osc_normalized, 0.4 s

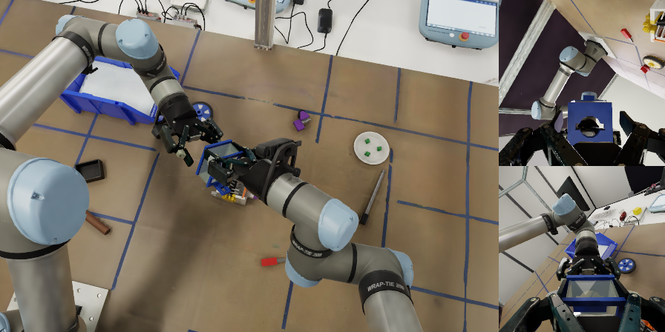R 485 -7 312, 44 81 -39, 58 -58 -57, 74. L 472 24 265, -72 -69 -3, 58 -58 -56, 88. Camera 256 -122 972, 30 7 -95, 22 -98 0

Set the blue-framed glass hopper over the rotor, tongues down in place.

[0.000, 0.000, 0.000, 0.000, 0.000, 0.000, -0.11, -0.023, -0.026, 0.004, 0.000, 0.000, 0.000, -0.99]
